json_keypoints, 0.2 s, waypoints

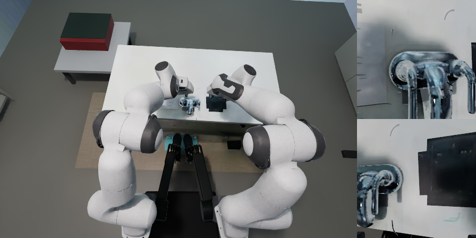R 590 -185 166, 2 31 -95, -7 -95 -31, 76. L 615 45 137, -1 -32 -95, -4 -95 32, 75. Camera 20 53 1127, 41 -1 -91, 2 -100 2
{"right": {"points": [587.9, -222.0, 279.7, 593.9, -139.5, 180.3, 587.0, -230.7, 150.8]}, "left": {"points": [615.9, 83.6, 251.0, 612.7, 0.1, 152.5, 616.9, 90.5, 122.0]}}

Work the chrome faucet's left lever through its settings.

{"right": {"points": [587.9, -222.1, 279.9, 594.1, -138.7, 180.9, 586.8, -231.7, 150.7]}, "left": {"points": [607.4, 85.3, 254.6, 603.0, 1.5, 155.9, 607.6, 94.4, 125.3]}}
